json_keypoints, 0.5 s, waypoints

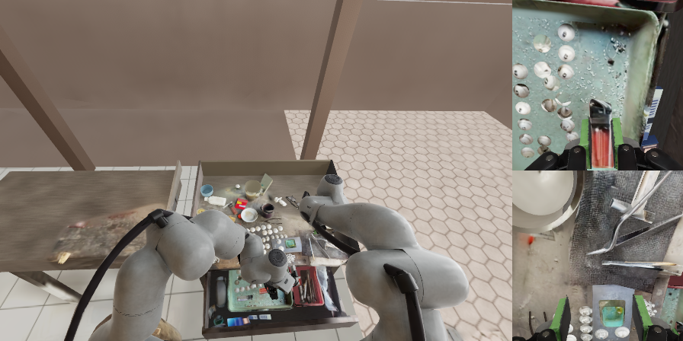R 554 -265 137, 0 0 -100, -98 -21 0, 62. L 310 -71 -42, 0 0 -100, -97 -25 0, 21. Camera -46 10 1099, 70 2 -71, 7 -100 3
{"right": {"points": [553.9, -265.3, 257.1, 593.5, -256.7, 137.0, 513.7, -274.2, 137.2]}, "left": {"points": [309.9, -70.2, 78.0, 290.0, -75.6, -42.0, 329.8, -65.5, -42.0]}}

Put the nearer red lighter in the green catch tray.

{"right": {"points": [554.3, -264.7, 257.6, 593.6, -255.5, 137.3, 513.4, -274.3, 137.9]}, "left": {"points": [309.1, -69.0, 12.7, 299.7, -71.4, -107.3, 319.2, -67.0, -107.3]}}
